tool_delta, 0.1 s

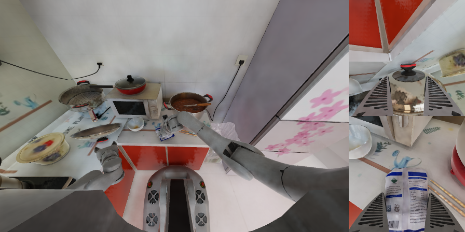R -75 640 511, -23 84 49, 90 0 43, 108. L -467 599 363, -64 44 63, -76 -27 -59, 91. Base. Camera 684, 0 67 75, 100 -1 0

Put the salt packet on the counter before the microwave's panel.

R529481525502500498460 L500500500500500500501 B500500500
